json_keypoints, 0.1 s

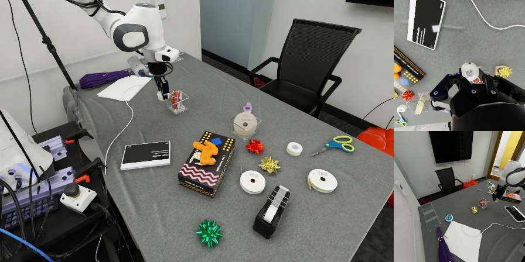R 555 -14 151, 1 2 -100, 18 98 2, 53. Camera 258 -721 611, 40 61 -68, 81 -59 -5
{"arm": {"points": [553.9, -16.2, 270.8, 548.0, -49.9, 150.2, 561.1, 21.4, 151.4]}}

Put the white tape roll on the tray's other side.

{"arm": {"points": [590.0, -45.5, 257.2, 585.3, -60.9, 137.1, 594.5, -29.8, 137.2]}}
